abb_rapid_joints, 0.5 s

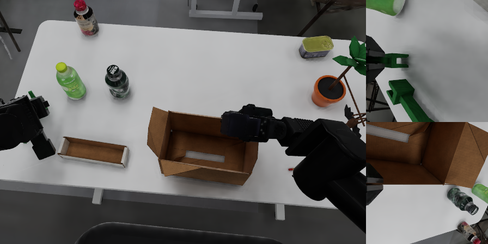R joints -32 -44 54 -109 5 29 40, 468 -65 176, 36 58 -73, 89 1 45, 3. L joints -39 61 -73 -75 -74 -2 -36, 490 507 55, 55 34 -76, -52 85 0, 10. Camera 140 4 896, 39 6 -92, 15 -99 0
T_ROB_R: MoveAbsJ [-31.9,-44.5,54.1,-109.2,5.5,28.9,39.6], vmax, fine, tool0;
T_ROB_R: g_MoveTo 3.1;
T_ROB_L: MoveAbsJ [-38.6,61.0,-73.1,-74.8,-74.0,-1.6,-35.8], vmax, fine, tool0;
T_ROB_L: g_MoveTo 10.0;

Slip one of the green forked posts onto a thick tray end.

T_ROB_R: MoveAbsJ [-51.0,-29.2,56.7,-78.7,-6.3,36.1,72.0], vmax, fine, tool0;
T_ROB_R: g_MoveTo 0.0;
T_ROB_L: MoveAbsJ [-38.7,69.2,-72.6,-91.6,-74.2,-2.4,-41.6], vmax, fine, tool0;
T_ROB_L: g_MoveTo 0.0;
